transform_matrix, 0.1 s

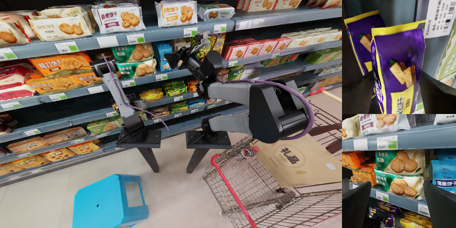R 272 13 204, 63 67 39, 77 -61 -19, 77. L 337 358 -214, 79 6 -61, -58 -21 -79, 62. Camera -259 8 441, 61 2 -79, 1 -100 -1
right matrix: -0.113 0.768 0.630 0.272 -0.417 -0.612 0.672 0.013 0.902 -0.187 0.390 0.204; gripper: 0.077
left matrix: 0.171 -0.583 0.794 0.337 -0.977 -0.208 0.057 0.358 0.132 -0.785 -0.605 -0.214; gripper: 0.062

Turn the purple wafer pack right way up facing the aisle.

left matrix: 0.174 -0.580 0.796 0.340 -0.975 -0.214 0.057 0.359 0.137 -0.786 -0.603 -0.212; gripper: 0.055
